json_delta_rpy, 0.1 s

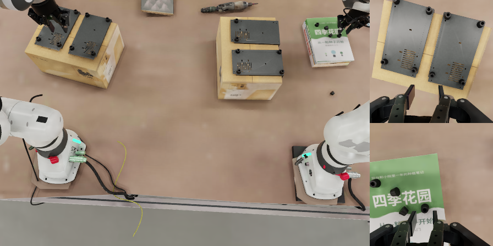R 585 -663 95, -2 -1 -100, 2 -100 1, 32. L 378 509 294, 0 0 -100, 2 -100 0, 44. Camera -278 22 1205, 33 1 -94, 5 -100 1

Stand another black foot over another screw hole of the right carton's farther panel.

{"right": {"grip": 0.37}, "left": {"grip": 0.50}}
